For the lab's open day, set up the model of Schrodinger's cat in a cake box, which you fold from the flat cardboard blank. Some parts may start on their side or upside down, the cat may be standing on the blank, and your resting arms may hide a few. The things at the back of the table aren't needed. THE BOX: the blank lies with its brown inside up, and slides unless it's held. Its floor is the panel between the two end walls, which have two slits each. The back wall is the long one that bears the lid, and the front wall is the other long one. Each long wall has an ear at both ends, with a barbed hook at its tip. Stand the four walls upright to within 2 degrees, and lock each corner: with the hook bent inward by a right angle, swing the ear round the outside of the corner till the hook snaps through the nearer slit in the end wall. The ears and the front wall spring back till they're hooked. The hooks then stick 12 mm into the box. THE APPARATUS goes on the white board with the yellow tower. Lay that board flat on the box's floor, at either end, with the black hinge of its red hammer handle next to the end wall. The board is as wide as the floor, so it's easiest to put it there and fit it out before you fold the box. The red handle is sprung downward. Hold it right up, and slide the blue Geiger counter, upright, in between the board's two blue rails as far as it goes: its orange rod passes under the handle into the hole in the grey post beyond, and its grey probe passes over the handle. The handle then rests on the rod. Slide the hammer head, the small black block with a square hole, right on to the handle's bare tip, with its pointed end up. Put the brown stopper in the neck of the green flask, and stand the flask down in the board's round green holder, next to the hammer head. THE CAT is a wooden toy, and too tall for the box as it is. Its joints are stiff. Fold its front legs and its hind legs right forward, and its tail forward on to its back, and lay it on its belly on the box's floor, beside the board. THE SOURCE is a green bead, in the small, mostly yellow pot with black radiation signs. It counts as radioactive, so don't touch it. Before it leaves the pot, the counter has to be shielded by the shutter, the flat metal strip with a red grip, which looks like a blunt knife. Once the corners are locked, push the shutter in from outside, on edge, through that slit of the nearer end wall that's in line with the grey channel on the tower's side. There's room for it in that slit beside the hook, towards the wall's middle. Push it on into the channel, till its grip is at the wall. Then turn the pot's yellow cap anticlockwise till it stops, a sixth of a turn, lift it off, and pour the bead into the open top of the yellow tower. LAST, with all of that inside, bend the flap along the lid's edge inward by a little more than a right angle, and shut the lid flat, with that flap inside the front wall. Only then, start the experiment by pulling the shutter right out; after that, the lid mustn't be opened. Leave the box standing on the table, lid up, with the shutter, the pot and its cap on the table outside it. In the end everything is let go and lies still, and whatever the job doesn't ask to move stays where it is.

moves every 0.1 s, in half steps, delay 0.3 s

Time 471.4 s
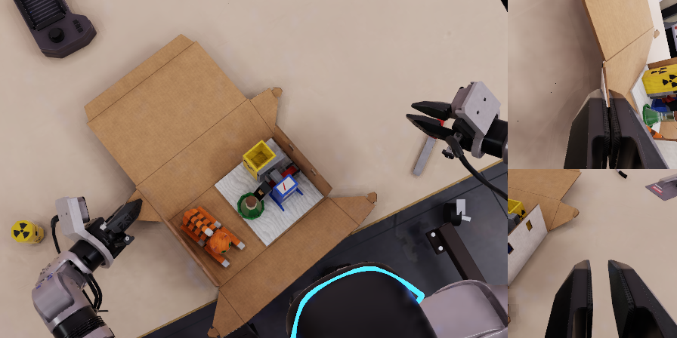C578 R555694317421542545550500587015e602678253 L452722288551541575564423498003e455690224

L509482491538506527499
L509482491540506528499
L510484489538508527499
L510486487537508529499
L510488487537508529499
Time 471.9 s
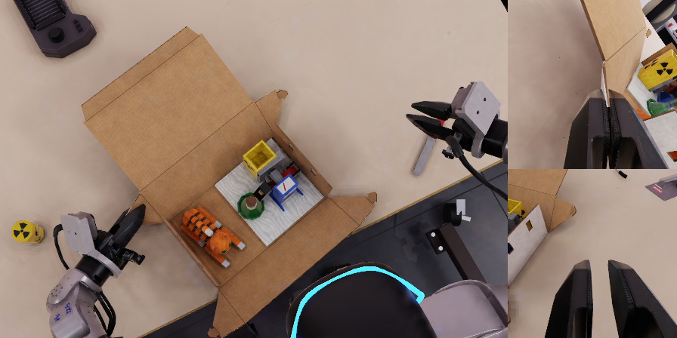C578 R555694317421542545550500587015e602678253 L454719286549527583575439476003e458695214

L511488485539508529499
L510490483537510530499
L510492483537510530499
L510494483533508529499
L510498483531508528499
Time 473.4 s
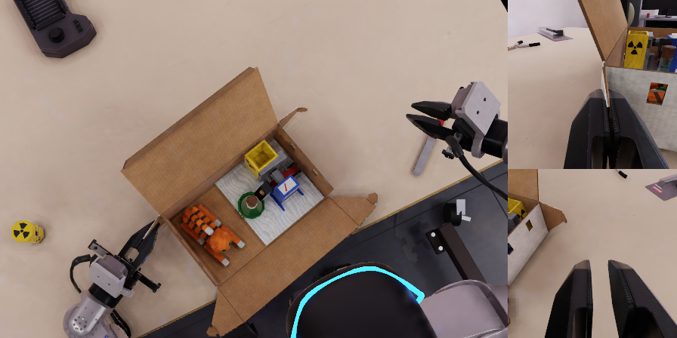C578 R555694317421543545550500587015e602678253 L461714279557497582582504443003e466703211

hold
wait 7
R476514509499488497496
R450526517499474493500
R458530514497478492500
R459542512492478489500
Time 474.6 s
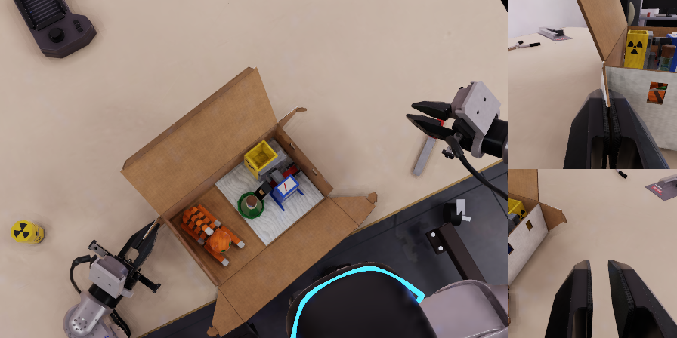C578 R554694317421542544549500587015e602678254 L461714279557497582582505444003e466703211

R449546514492472489500
R458536514495478491500
R460548510492478489494
R452548513493472488494
R459536512495476491500
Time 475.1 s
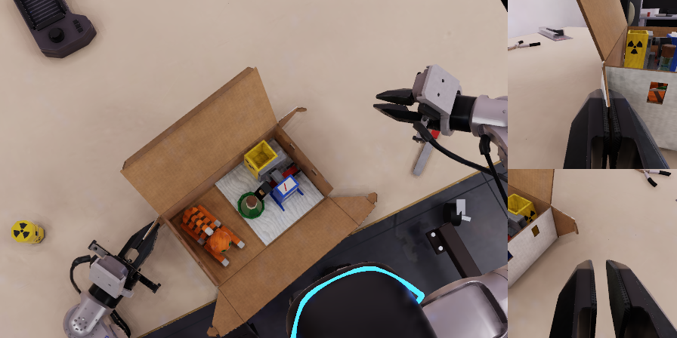C578 R542698322416546528531497595012e597678266 L461715279557497582582505444003e466703211

R464550507492478489496
R461542508493478490500
R455534512495476491500
R476528504495486491500
R479524503496488494500
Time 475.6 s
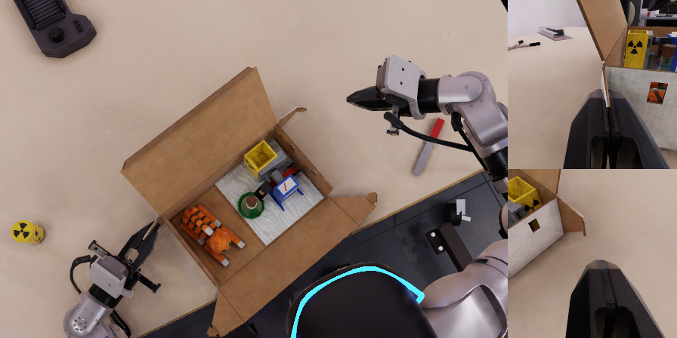C578 R533705325415551512513499599000e589680276 L461715279557497582582505444003e467703211

R476518504497486496500
R471514506499486497500
R479514503499488497500
R479510501499490497500
R479508501501490498500
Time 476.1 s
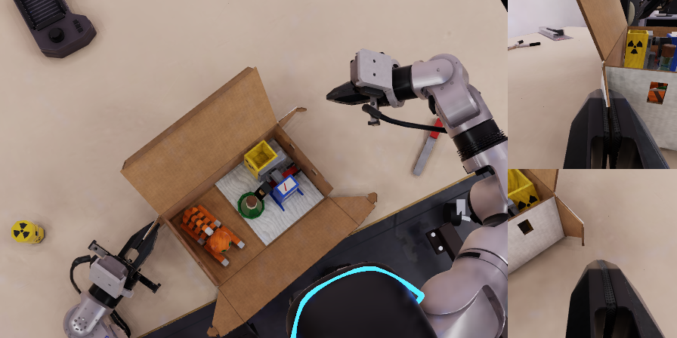C578 R527710328417555501502500600000e580682283 L461715279557497582582505444003e467703211

R478506501501490498500
R478506501501488498500
R480504500500490500500
R486502498500494500500
R488500497
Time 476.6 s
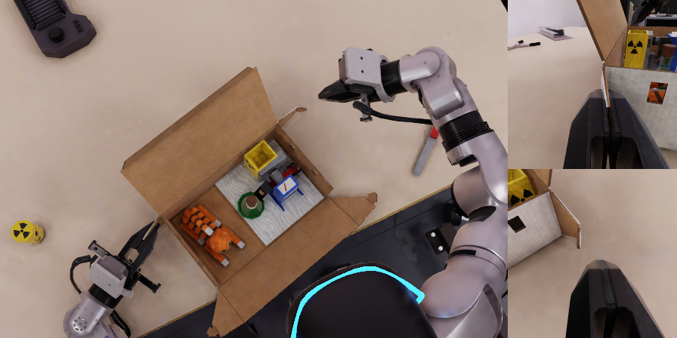C578 R524712329418557496496501600000e575682286 L461715279557497582582505444003e467703211

R486496496
R486496496
R486494496
R486494496
R490496498
R494498499
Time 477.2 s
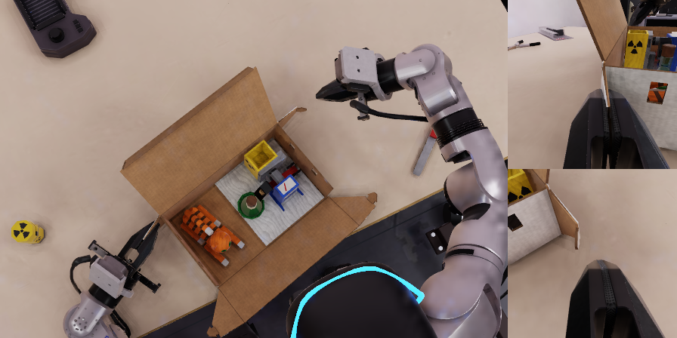C578 R523713329419558495494501600000e573682287 L461715279557497582582505444003e466703211

hold
hold
hold
R487506494
R475516488
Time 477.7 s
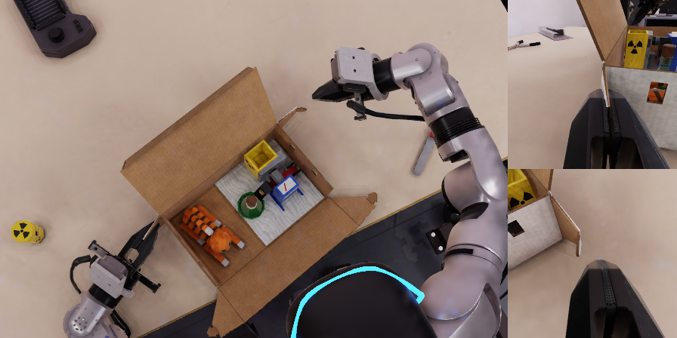C578 R522713329419558494493501600000e573682287 L461715279557497582582505444003e466703211

R480514482
R494508475
R501500474
R500494476
R492492483
R488492488
